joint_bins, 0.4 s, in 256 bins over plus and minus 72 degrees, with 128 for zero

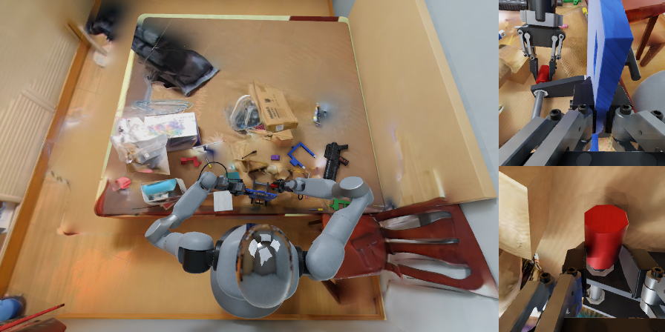R joints 15 55 -109 85 -127 4 3, 417 -104 26, 17 45 -88, -99 10 -14, 30. L joints 52 -47 5 -97 -14 0 64, 324 33 185, -9 -86 -50, -99 10 -1, 8. Camera 68 44 1454, 32 2 -95, 8 -100 1

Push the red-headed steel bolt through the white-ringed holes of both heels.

128 129 129 128 129 129 128 0 128 128 128 128 128 128 128 0
